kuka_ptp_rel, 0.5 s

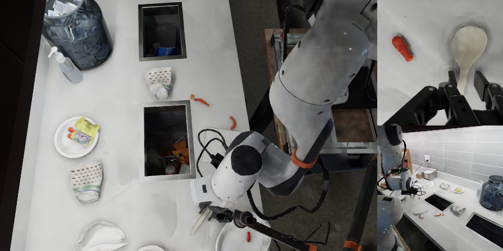R joints 49 27 1 -135 2 182 -6, 375 452 15, 20 27 -94, -79 61 0, 30. Camera 431 499 904, 0 -36 -93, -100 0 0

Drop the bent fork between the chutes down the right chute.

PTP_REL {A1 -0.16, A2 0.00, A3 0.00, A4 0.04, A5 -0.91, A6 -0.04, A7 0.78}
GRIP(30.1)
